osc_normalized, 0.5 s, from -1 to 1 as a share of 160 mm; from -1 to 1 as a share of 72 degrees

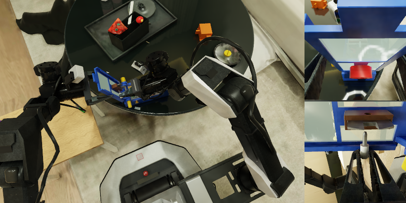R 422 -33 123, 15 93 -34, -4 -34 -94, 9. L 469 3 156, -12 -98 -18, -99 12 -1, 84. Camera 157 -33 742, 31 -13 -94, -39 -92 0

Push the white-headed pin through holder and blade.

[0.021, -0.013, -0.010, -0.007, 0.007, -0.003, 1.00, -0.002, -0.001, 0.000, 0.000, 0.000, 0.000, -0.41]
